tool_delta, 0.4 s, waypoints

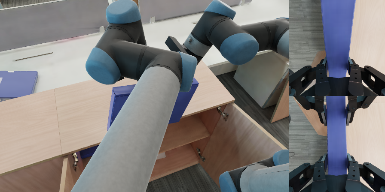R 84 536 503, -45 88 -17, -35 0 94, 36. L 2 519 472, 18 98 7, -35 -1 94, 37. Camera 1263, 0 76 65, 100 0 0

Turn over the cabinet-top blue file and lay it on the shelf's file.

R509500484500500500549 L500500500500500500463
